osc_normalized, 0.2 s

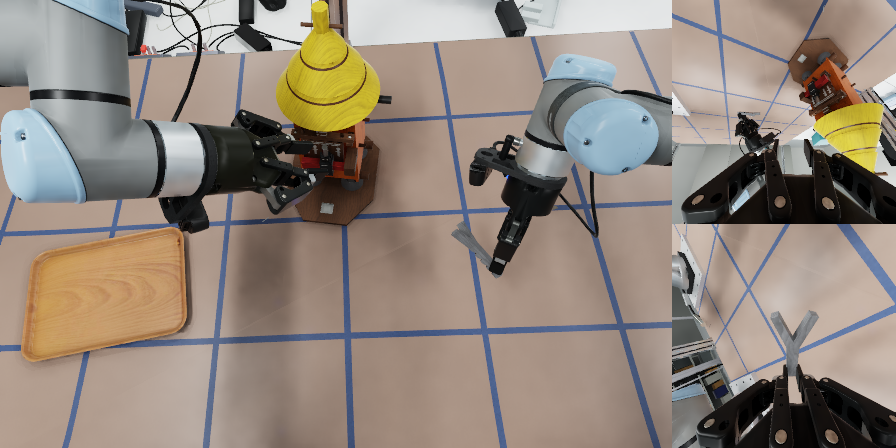R 401 -258 109, -53 21 -82, 68 -48 -56, 16. L 484 32 318, 37 -67 -64, 91 41 10, 42. Camera 166 -19 798, 42 4 -91, -3 -100 -5

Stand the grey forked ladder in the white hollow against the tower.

[0.004, 0.034, 0.017, 0.050, -0.002, 0.020, 1.00, -0.047, 0.010, -0.044, -0.043, 0.031, -0.003, 0.04]
